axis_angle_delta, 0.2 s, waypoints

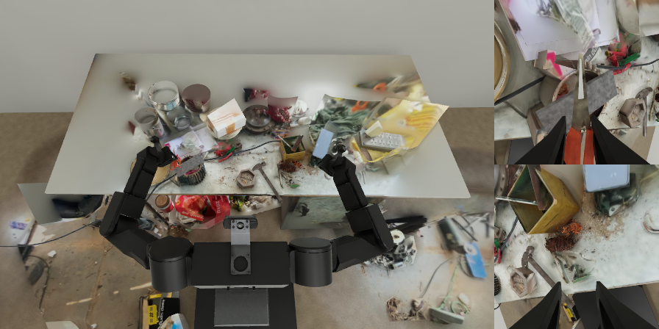R 466 -370 180, 44 32 -84, -36 -79 -50, 33. L 521 329 172, 35 -42 -84, 21 -83 51, 24. Camera -106 -18 1293, 47 0 -88, -2 -100 0

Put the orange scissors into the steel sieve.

right position: -0.2 -4.0 -1.3; rotation: -0.85 0.30 -0.42 8.3; gripper: 3.8
left position: 0.9 4.1 -0.6; rotation: 0.95 0.05 0.31 7.8; gripper: 0.0
